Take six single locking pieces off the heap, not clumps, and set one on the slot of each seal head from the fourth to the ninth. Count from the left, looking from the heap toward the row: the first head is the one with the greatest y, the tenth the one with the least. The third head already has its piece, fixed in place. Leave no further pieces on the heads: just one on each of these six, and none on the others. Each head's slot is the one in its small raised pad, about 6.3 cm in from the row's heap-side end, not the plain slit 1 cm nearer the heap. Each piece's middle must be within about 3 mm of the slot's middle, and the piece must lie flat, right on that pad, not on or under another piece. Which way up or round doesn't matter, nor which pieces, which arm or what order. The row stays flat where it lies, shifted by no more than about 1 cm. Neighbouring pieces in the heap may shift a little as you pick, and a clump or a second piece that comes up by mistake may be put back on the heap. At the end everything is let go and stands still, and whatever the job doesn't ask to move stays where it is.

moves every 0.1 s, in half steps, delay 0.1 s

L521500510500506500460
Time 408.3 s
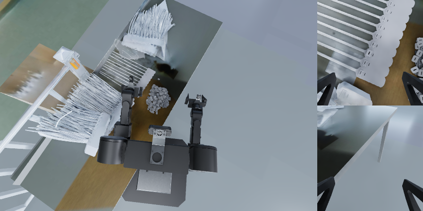C573 R568785361510536593599500490099e566782239 L456784371508582557599498488100e433781277

L544500519498510498460
L564502529496514498460
L575496538498516496460
L564498531496514496473
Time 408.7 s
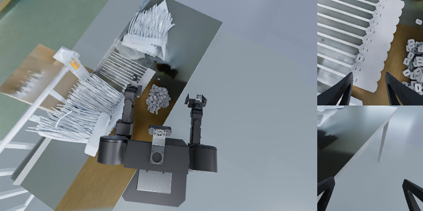C573 R568785361510536593599500490099e566782239 L466783376513582555598498480031e435780282

L560504530494512497490
L566502533492514497500e512482555
L576500536490518497500e513478565
L543500525494510503500
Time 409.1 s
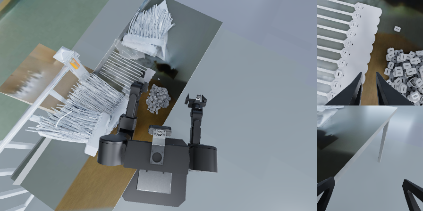C573 R568785361510536593599500490099e566782239 L479783381521584550595495469020e439778291

L539504526490508501500
L559506528484514502500
L577498540484518500500e521460580
L569494541478516502500e516448591
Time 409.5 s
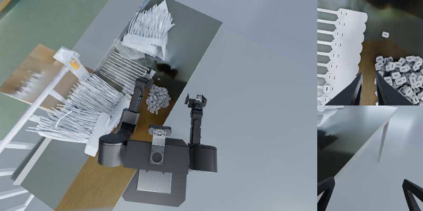C573 R568785361510536593599500490099e566782239 L489783387526588541592491461020e441771303

L546506537469516513500
L526510531465510514500
L509508523464504516500
L445514526474504537500
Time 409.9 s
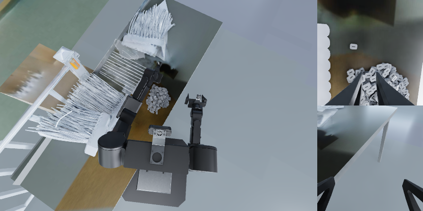C573 R568785361510536593599500490099e566782239 L500782390524596516587486453020e439755323

L449512516469498526500
L459514494469502526500e473378569
L455508489473506525500
L441504478483510524500
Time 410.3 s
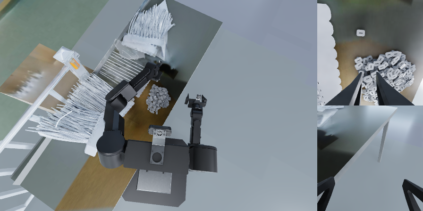C573 R568785361510536593599500490099e566782239 L495784388511599491587486453020e430732338

L445508454484510518500e464432518
L455508453490512515500
L470496449499518510500
L483492437500518502500e459476494
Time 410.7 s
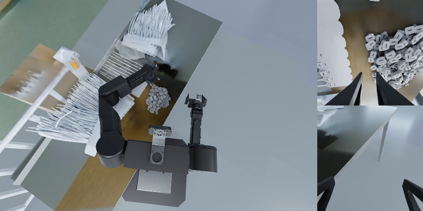C573 R568785361510536593599500490099e566782239 L486786379502598481585489449020e423722341

L476498426500520504500e453474493
L478494460503514506500
L487496459504514500500
L484502445506514499500
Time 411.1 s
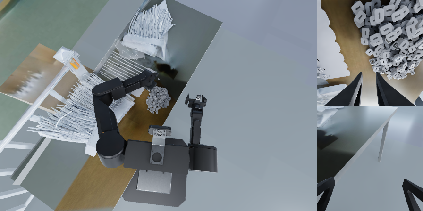C573 R568785361510536593599500490099e566782239 L483787368499598481580490441020e417719340

L479506440502514500500e467472496
L484518443502514498500e476470499
L482516460508514503500
L487504469506510497500
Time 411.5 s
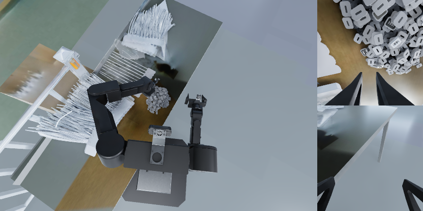C573 R568785361510536593599500490099e566782239 L480790358498599484574491434020e413717339

L491504477502506498500
L492514485504504498500e498480504
L497520488506502497500e503478508
L487514491504504502500
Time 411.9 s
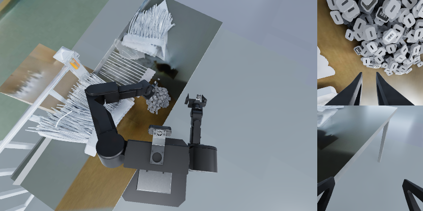C573 R568785361510536593599500490099e566782239 L479794353500599485572490431020e411716338

L494504501506502497500
L494506501
L496510496
L498512498
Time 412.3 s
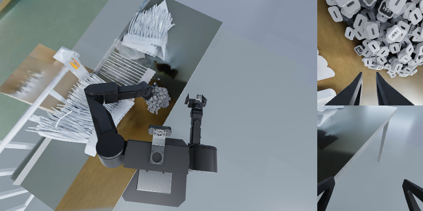C573 R568785361510536593599500490099e566782239 L479795354501599488571491431020e411715339

L498512500e507492505
L500514500e509492507
L494510501
L501496512
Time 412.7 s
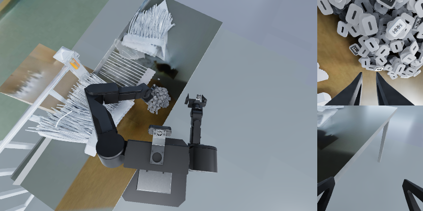C573 R568785361510536593599500490099e566782239 L478798352501599487571490430020e411715339

L503494512
L503494512
L503494512
L503494512
L503496508
L502500504
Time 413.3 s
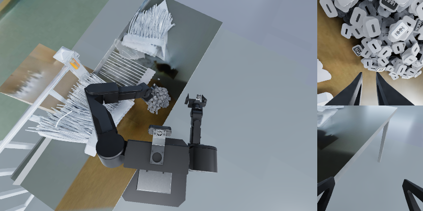C573 R568785361510536593599500490099e566782239 L478797353501599488571491430020e411715339

hold
hold
L504504504
L507508507
L507508505
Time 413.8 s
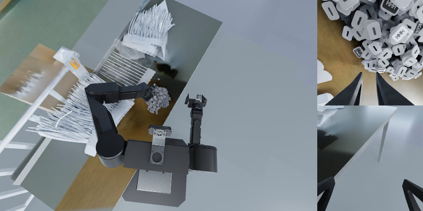C573 R568785361510536593599500490099e566782239 L479798354501599488571491430020e412715339

L504510504
L504512504
L504512500
L502508496
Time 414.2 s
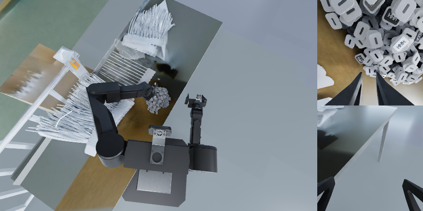C573 R568785361510536593599500490099e566782239 L480799356501599489571491430020e414715340

L499506494
L499506494
L499506494
L499508494
L500504496
hold
L500502496
L500504496
L500502496
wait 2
L500502496
L500502496
hold
L499504494
L499508490
L499508490
L499508490
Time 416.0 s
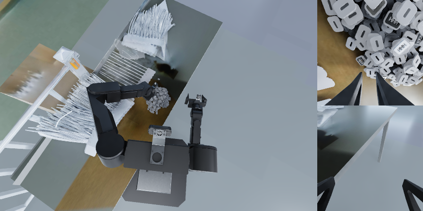C573 R568785361510536593599500490099e566782239 L480799356501599489571492430020e414715340

L497508490
L497508490
L497508492
L497506492
L499506492
L497508492
L497506492
L499506490
L499506490
L497508492
L497508492
L499508490
L499506488
L499508488
L499508488
L499508488
L499506488
L499506488
L499506488
L499506488
L499506488
L499506490
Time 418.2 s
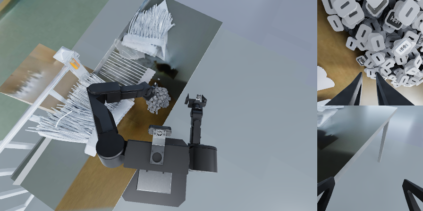C573 R568785361510536593599500490099e566782239 L480799356501599489572492431020e414716340

L499502494
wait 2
L500506500
L500512502
L498514502
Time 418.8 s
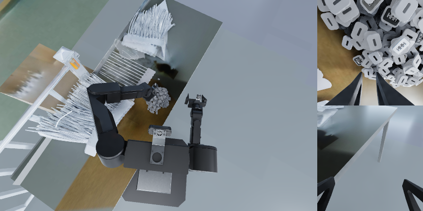C573 R568785361510536593599500490099e566782239 L480800355501599489571491430020e414716340

L500510502
L500504504
L501504506
L501504506
L501504506
L499504506
L501504506
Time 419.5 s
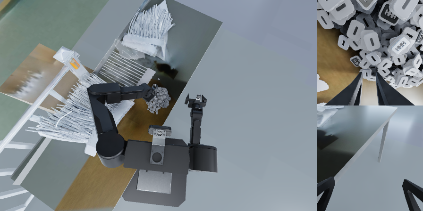C573 R568785361510536593599500490099e566782239 L480801354501599489571491430020e414717340

L500504504
L500502504
L498504504
L498502504
L498502504
L498502504
L498504504
L499504506
L498504504
L500504504
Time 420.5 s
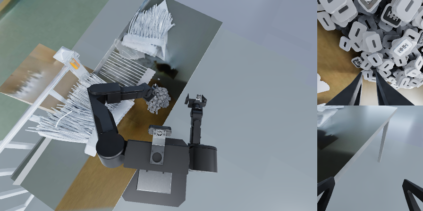C573 R568785361510536593599500490099e566782239 L480801355501599489571491430020e414717340

hold
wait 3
L500502500500500500491
L500500500500500500491
L500500500500500500495
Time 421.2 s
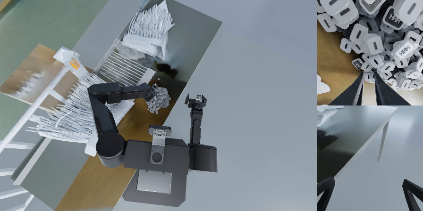C573 R568785361510536593599500490099e566782239 L480801355501599489571491430011e414717340

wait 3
L498490504
L499482508
L497468506
L496458502
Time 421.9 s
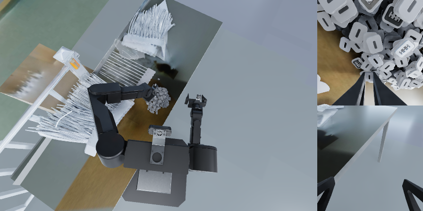C573 R568785361510536593599500490099e566782239 L480801355500599487571491430011e414717340

L500464502
L501470508
L497478510
L497480510
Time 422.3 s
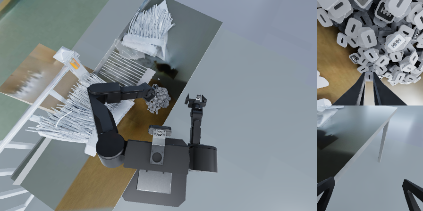C573 R568785361510536593599500490099e566782239 L480799354500599487571491430011e414716340

L497480508
L497480510
L497480510
L497480510
L497480510
L497480510
L497484508
L498492502
hold
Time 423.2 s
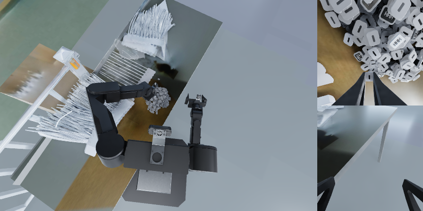C573 R568785361510536593599500490099e566782239 L480797355501599488571491430011e413714340

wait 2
L499478506
L500458516502498498500
L499462548510494495500
L497478569511492495500
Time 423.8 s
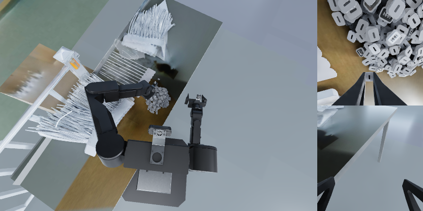C573 R568785361510536593599500490099e566782239 L480791358503599490572491431011e412712340

L492498555508492497500
L487504568510488499500
L492502575512490497500
L491502585512488497500
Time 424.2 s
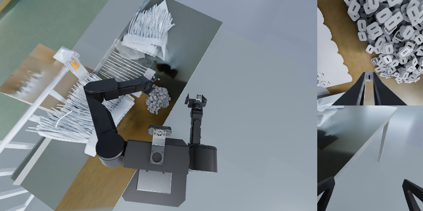C573 R568785361510536593599500490099e566782239 L478791368506600495574492433011e412711340

L491502587512486497500
L497502587512488497500
L499502583512488499500
L497502585512486499500
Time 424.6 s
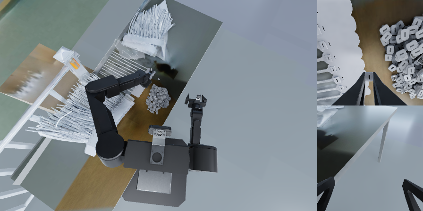C573 R568785361510536593599500490099e566782239 L477791383509600503579495439011e414711341

L497502585512488497500
L495502581512488499500
L493502581512488499500
L495502581512490499500e537514510
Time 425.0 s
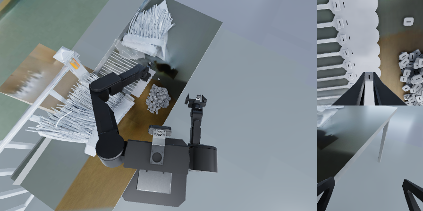C573 R568785361510536593599500490099e566782239 L476792398512599511582496443011e419711343

L495502565510490501500e531514507
L497512549506488497500
L496518541506492499500
L496518539504492502500
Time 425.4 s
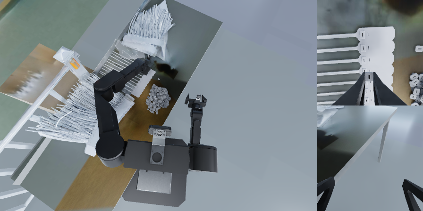C573 R568785361510536593599500490099e566782239 L475790410513597519585499448011e424712344

L498516522
L502522516
L503526512
L503528510502498500500
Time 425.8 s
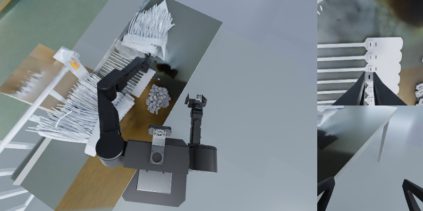C573 R568785361510536593599500490099e566782239 L475791414513597521586500449011e428712345

L503532506
L500534498
L504534496
L505532493
